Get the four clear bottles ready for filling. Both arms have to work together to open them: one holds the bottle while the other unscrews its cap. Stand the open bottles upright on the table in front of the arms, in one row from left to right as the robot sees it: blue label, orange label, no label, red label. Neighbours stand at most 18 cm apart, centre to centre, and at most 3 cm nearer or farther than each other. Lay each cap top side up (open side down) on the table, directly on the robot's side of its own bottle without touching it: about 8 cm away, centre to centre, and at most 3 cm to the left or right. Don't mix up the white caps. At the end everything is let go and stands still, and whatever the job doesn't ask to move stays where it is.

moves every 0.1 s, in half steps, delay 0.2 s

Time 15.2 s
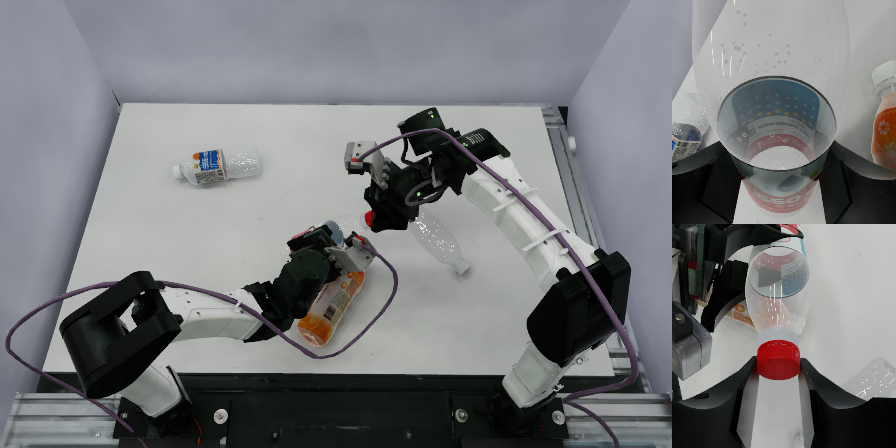C559 R517686364432573504511505599030 L493710369538533587559564450052

R513460494510492506490 L496496502
R515456495508494507490 L496494504
R515452495508496507490 L494494505
R517448494508496507490 L492496506
R514450493506496508490 L492496506
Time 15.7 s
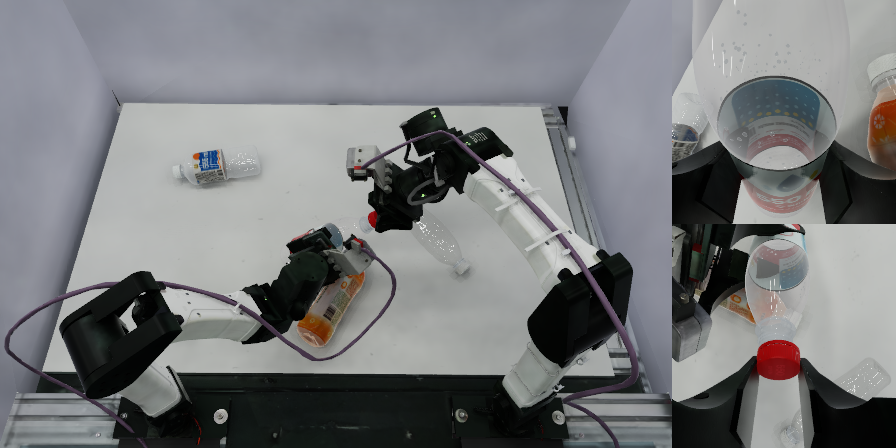C559 R518686364433574504507502600030 L493711368539533586558563449052

R512454492506496508490 L494494505
R507460492506496508490 L496494506
R504462491504496509490 L498494505
R503462492504496509490 L496494506
R503462492506496508490 L496494504
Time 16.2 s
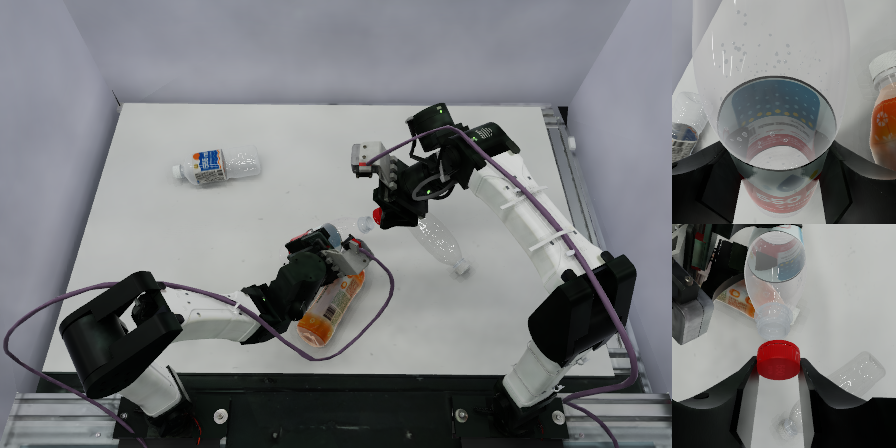C559 R520684364433574504507501600030 L493712368539533586558563449052

R501466493507496510490 L497494504
R500476491504496507490 L499494503
R497490495500498504490 L501494502
R497502499 L498496501
R496510502
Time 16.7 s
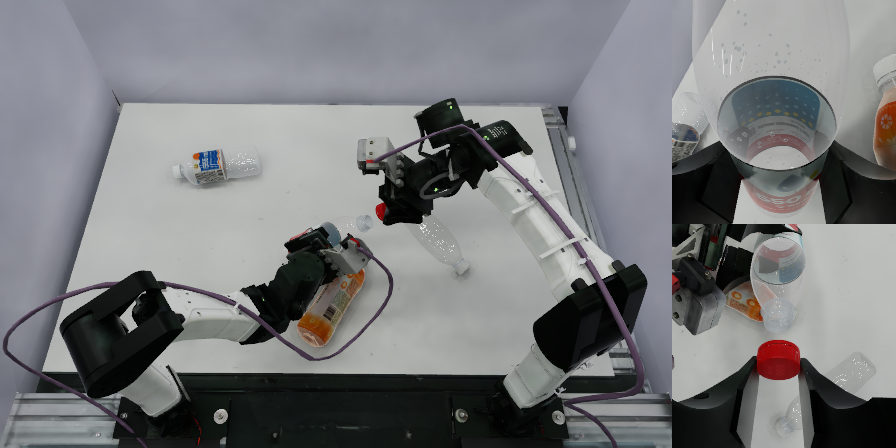C559 R521678363430571506506498600030 L492711369539532587559563450052

R499510503
R499510503
R499510503
R499510503
R499510503
R499508503
R499508503
R499504503
hold
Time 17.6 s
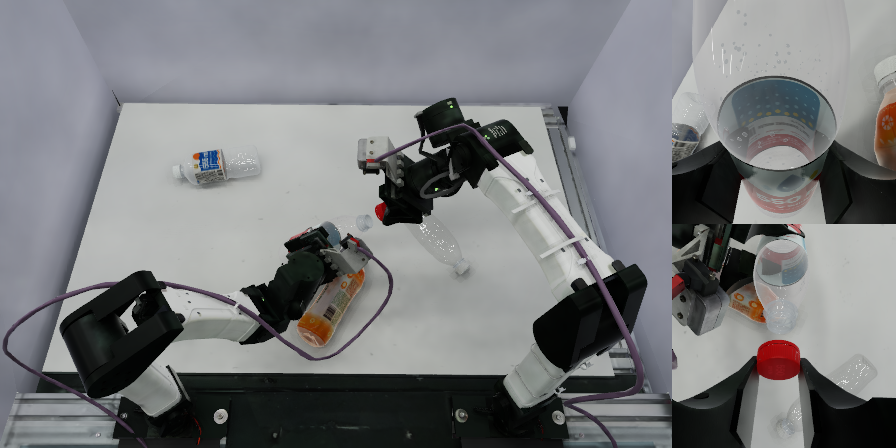C559 R520679363430571505505499600030 L492711369539532587559563450052

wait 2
R527506496499502494490 L499504512499502498490
R554514491498504487490 L496510524496504496490
R579528488498506479490 L504510536496508491490
R595542484497506472490 L519510542495512489490
R587542477496504470490 L533510535495516489490
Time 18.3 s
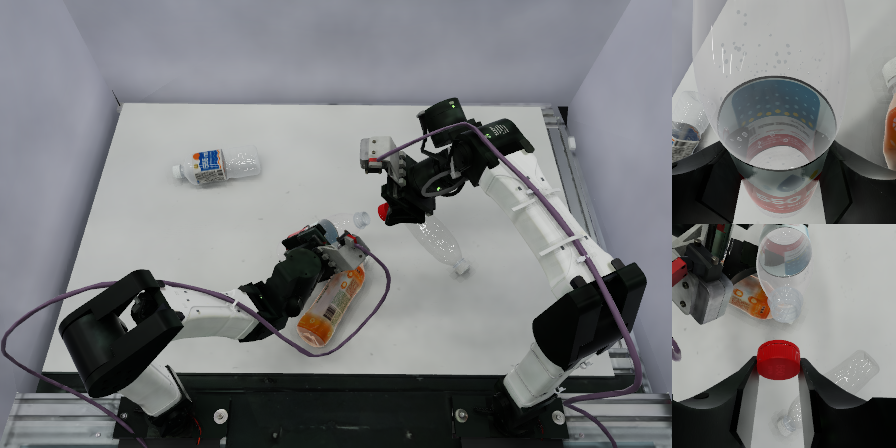C559 R524680364432573505508500600030 L490711372538532587561562450052

R589544476498504470490 L546500538496518487490
R589546478499504467490 L556482546500520482490
R596552477500504464490 L562472554501520479490
R597554479499504462490 L565472555500520478490
R598556481499504462490 L567474554498520479490
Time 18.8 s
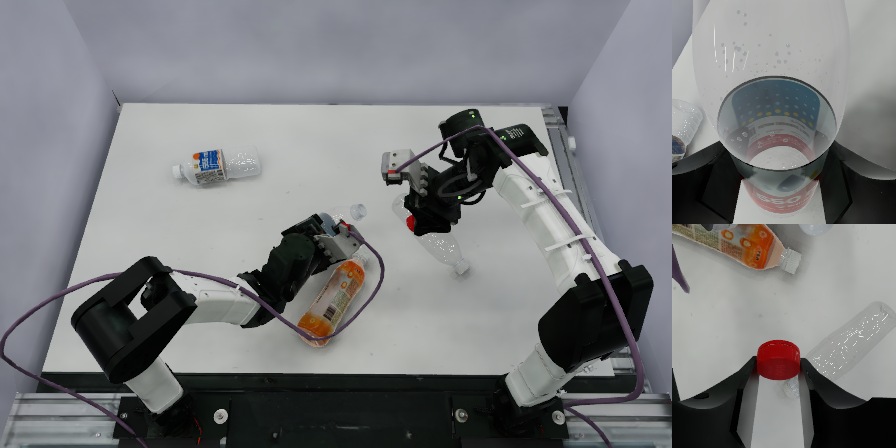C559 R538689363444582505512503599030 L492715379545535583559557444052

R598558481498504461490 L568476551498520479490
R579542483500502469490 L558480540499518480490
R578542486500500469490 L558482540496518479490
R579544488500500469490 L559480542496518479490
R589554487498502465490 L566476552496518478490
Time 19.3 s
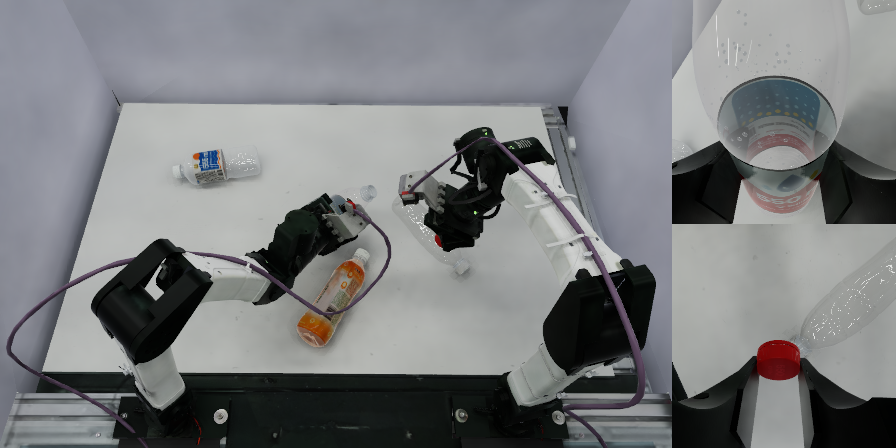C559 R551699361459591503517504599030 L498714387554532578558552438052

R575544489501502470490 L559478542496516479490
R575544494503500470490 L560484540495518480490
R576548496502500468490 L561488541493520481490
R584558494500500464490 L568486551492522479490
R569544495501500470490 L555488539494518483490
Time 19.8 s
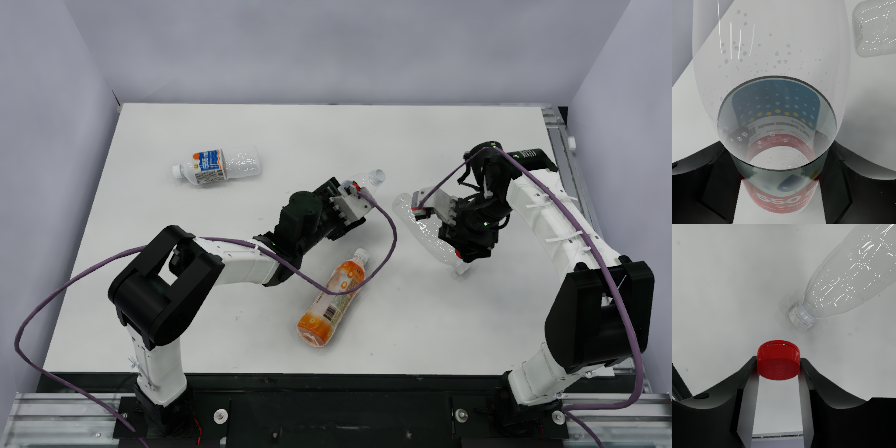C559 R563709359472596501520505598030 L506711395562528573558546433052

R567550496501500470490 L559490538491518482490
R570558497498500470490 L565494537489520483490
R574564492496500469490 L571494543488522481490
R574572492495502467490 L574492550489524479490
R571576494496500469490 L577494551487526478490
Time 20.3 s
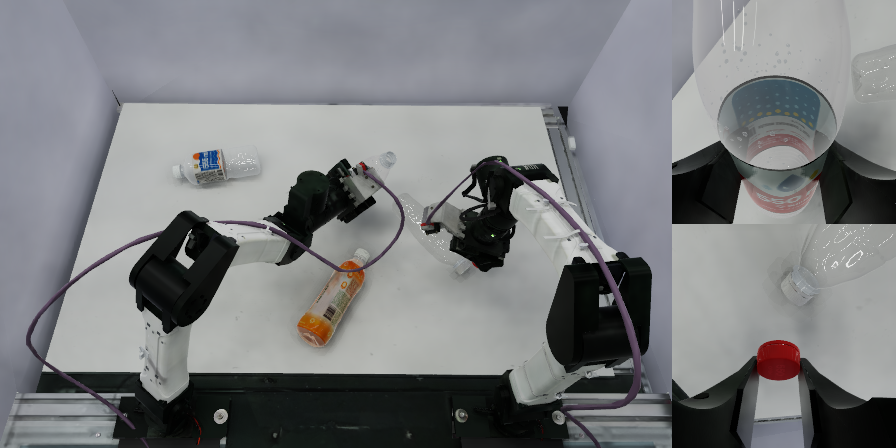C559 R573718358486599500523503597030 L515708404571522567556540428052

R557562494498498474490 L568498542488524481490
R543560497499498480490 L575498539486526480490
R530556501502498486490 L579498537486528480490
R520546499501496488490 L571498530487524482490
R518546496499496489490 L574500528486526480490
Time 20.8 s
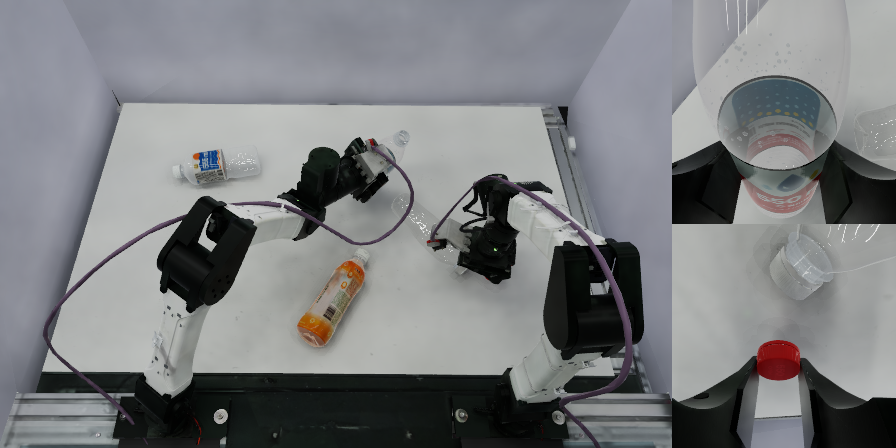C559 R580730358495600499525502597030 L525706415580516558552532420052

R518542496498496492490 L579504523481528480490
R517532494498496492490 L566504521485522483490
R515530490497498490490 L572506514483524484490
R516526488497498490490 L576512505480526483490
R516520488497498490490 L596506499480528478490
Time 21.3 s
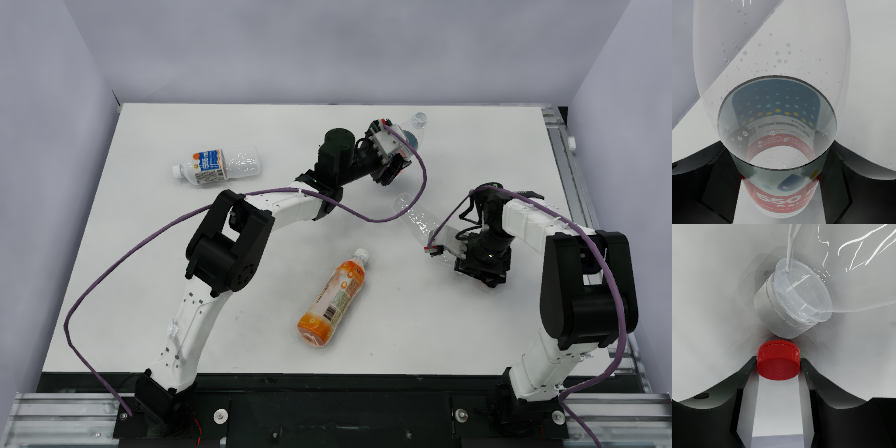C559 R580737359495600500524501597030 L538705422588508547544522413052

R515516486496498491490 L605512486478530478490
R517514485496498491521 L606520465475530481490
R517512485496498491521 L615520448475530481490
R515512486496498491520 L590518447479524488490
R516500483494498492500 L585514442481520489490
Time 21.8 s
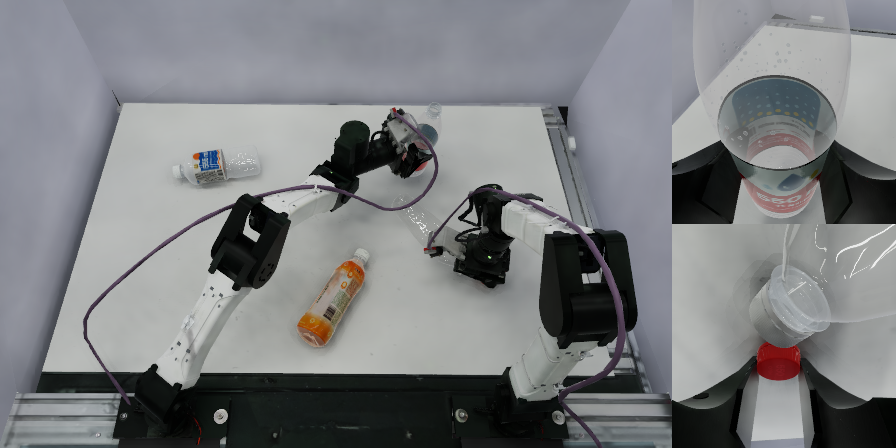C559 R580737360496600501524501597048 L551705424593499537537512408052

R513488482495498494500 L578512441481516489490
R513484482495498494500 L570506452486512489490
R510462484495498494500 L573510444485510492490
R508440485496498496500 L577510435486506494490
R508426489 L574506437487502493490
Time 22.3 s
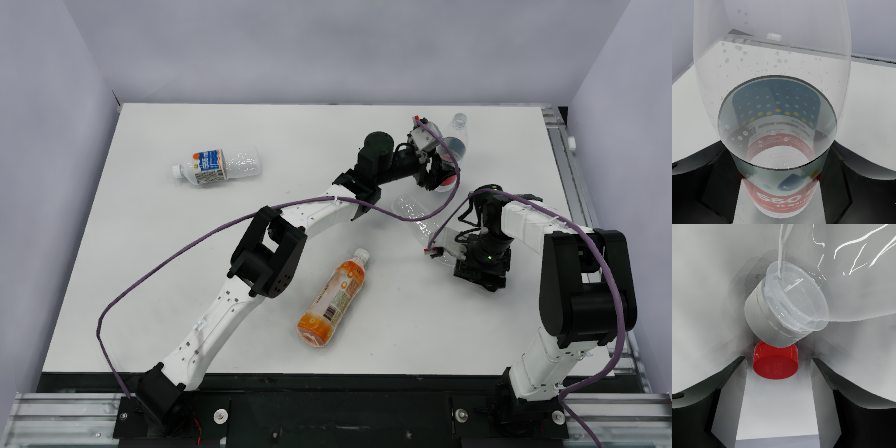C559 R581737359498600500524501597050 L564707415596496528528503404052

R513408482509496504500 L571502431488498495490
R523402466514492511500 L566498427491492496490
R531402445517490516500 L561498425492488497490
R522428445511490517500 L543494443493488499490
R515440441508488521500 L536462442498484496490
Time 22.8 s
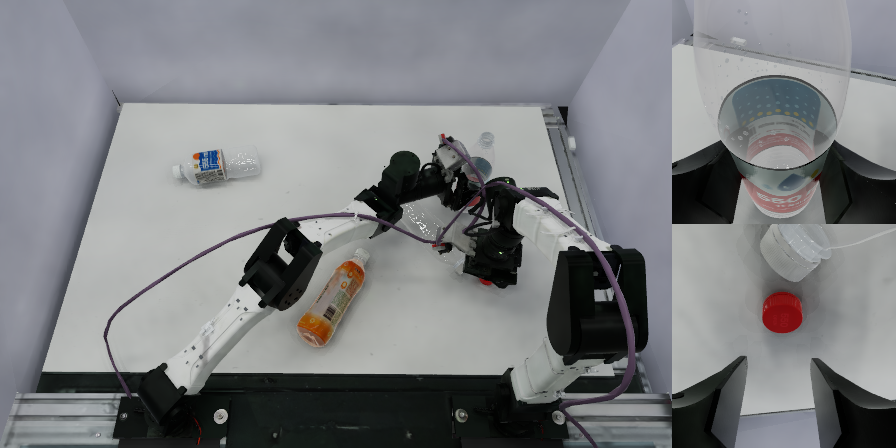C559 R586724357497600506524495597050 L576712402596498528528498404052

R513444445508488525500 L528432444504480494490
R519432444511488530500 L525434434504476496490
R510440453511488526500 L524434446507482492490
R497428466512490525500 L526438449508480494490
R488414484515490526500 L521440461510478493490
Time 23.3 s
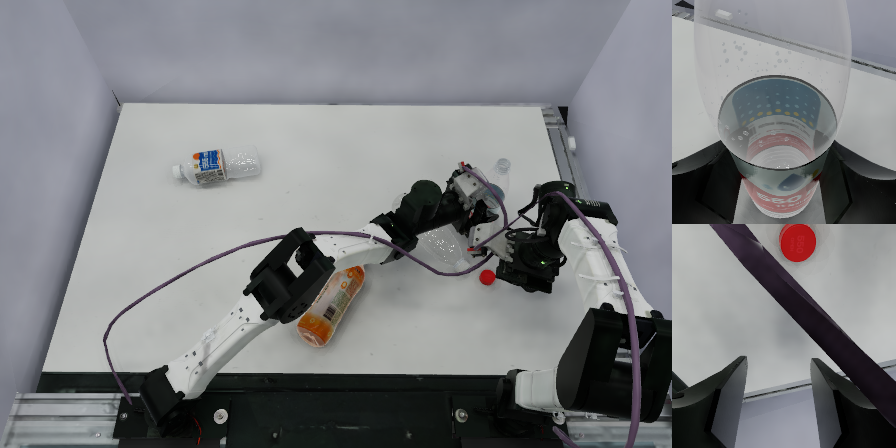C559 R594713348486598515525489596050 L582714390593503536537496407052

R490394494521494528500 L514446462509472496490
R490408494519498524500 L508442476511476495490
R475412499516500523500 L507444483510484493490
R459412507513502522500 L505450493509490491490
R458400519514506524500 L501462502508494489490
